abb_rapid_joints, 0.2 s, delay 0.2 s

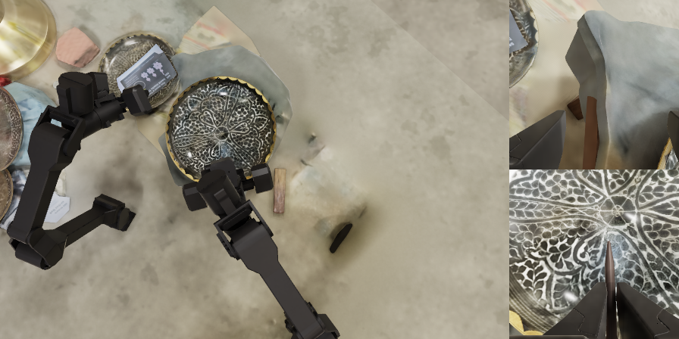R joints 62 91 103 -57 14 13, 235 41 333, 53 50 -69, 68 -73 0, 4. L joints 6 62 78 -56 8 -35, 299 316 332, 77 -7 -63, 36 -78 52, 52. Camera 113 -98 1113, 19 10 -98, 46 -89 0
T_ROB_R: MoveAbsJ [61.8,91.3,103.3,-56.9,13.5,13.0], vmax, fine, tool0;
T_ROB_R: g_MoveTo 3.9;
T_ROB_L: MoveAbsJ [6.0,61.9,77.8,-55.7,8.4,-34.9], vmax, fine, tool0;
T_ROB_L: g_MoveTo 52.0;

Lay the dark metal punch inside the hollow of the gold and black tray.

T_ROB_R: MoveAbsJ [62.6,98.5,105.7,-52.0,13.6,13.0], vmax, fine, tool0;
T_ROB_R: g_MoveTo 0.0;
T_ROB_L: g_MoveTo 53.0;
